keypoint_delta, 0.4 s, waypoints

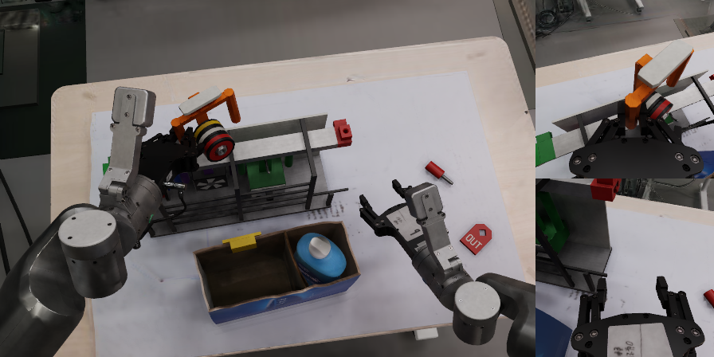R 195 911 313, -37 41 83, 91 -3 42, 56. L -124 734 344, 24 53 81, 97 -14 -19, 14. Camera 1030, 0 93 36, 100 0 0

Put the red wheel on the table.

R390412529488464510503462515 L500500500487502503514498497
